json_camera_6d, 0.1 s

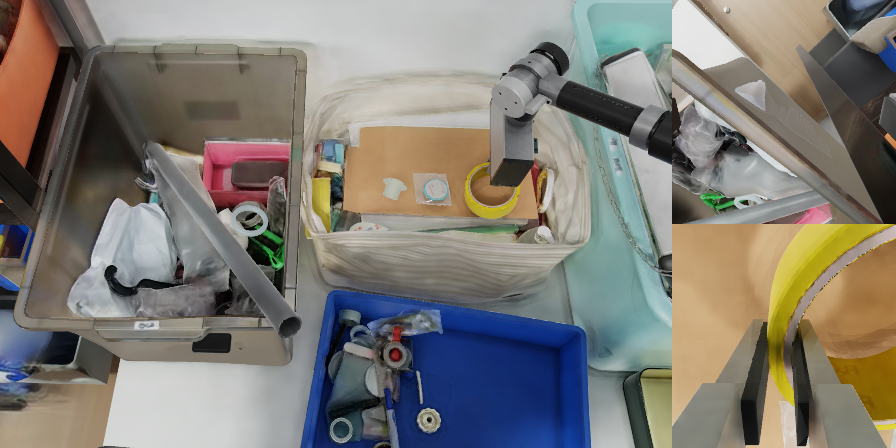R 272 -103 994, 1 35 94, -9 93 -35, 8. L -459 20 691, -1 49 87, -70 -62 35, 82. Camera 998, 0 -47 -88
{"right": {"position": [0.272, -0.103, 0.994], "rotation": [0.996, 0.082, -0.042, -0.092, 0.934, -0.345], "gripper": 0.008}, "left": {"position": [-0.459, 0.020, 0.691], "rotation": [-0.713, 0.607, -0.351, -0.701, -0.623, 0.346], "gripper": 0.082}}

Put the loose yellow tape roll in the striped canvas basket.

{"right": {"position": [0.272, -0.103, 0.994], "rotation": [0.996, 0.082, -0.042, -0.092, 0.934, -0.345], "gripper": 0.036}, "left": {"position": [-0.459, 0.020, 0.691], "rotation": [-0.713, 0.607, -0.351, -0.701, -0.623, 0.347], "gripper": 0.082}}
